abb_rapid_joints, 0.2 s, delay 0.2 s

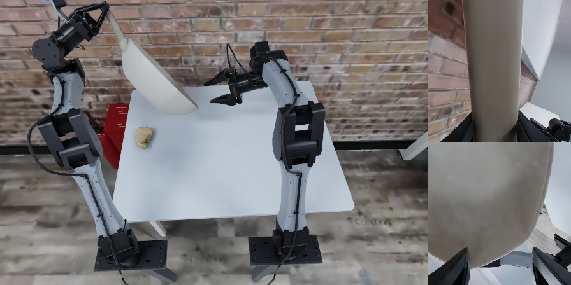R joints 6 123 115 -67 -72 42, 428 -28 244, -2 96 -29, -46 -27 -85, 55. L joints 18 133 124 69 65 -80, 543 251 459, 49 -80 36, -86 -37 35, 30. Camera -138 -33 829, 54 0 -84, -3 -100 -2
T_ROB_R: MoveAbsJ [5.6,122.8,114.6,-67.5,-72.4,42.5], vmax, fine, tool0;
T_ROB_R: g_MoveTo 54.9;
T_ROB_L: MoveAbsJ [18.4,132.7,123.7,69.1,65.3,-79.9], vmax, fine, tool0;
T_ROB_L: g_MoveTo 30.5;

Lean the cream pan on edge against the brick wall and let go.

T_ROB_R: MoveAbsJ [3.2,117.0,114.7,-67.7,-70.7,36.9], vmax, fine, tool0;
T_ROB_R: g_MoveTo 55.0;
T_ROB_L: MoveAbsJ [19.1,133.5,117.4,61.7,65.1,-76.6], vmax, fine, tool0;
T_ROB_L: g_MoveTo 0.0;
